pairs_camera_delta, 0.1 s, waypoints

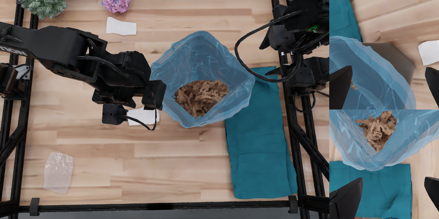R 243 -118 649, -43 26 86, -11 -96 24, 64. L -46 -11 653, 48 37 80, -84 -6 54, 72. Camera 875, 1 -24 -97

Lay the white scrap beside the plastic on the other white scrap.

R: position x=+0 y=+1 z=-1 rotation rx=+0.0 ry=+0.0 rz=+0.2 grip=-1 | L: position x=-28 y=+12 z=+43 rotation rx=+16.3 ry=+1.3 rz=+24.7 grip=+6
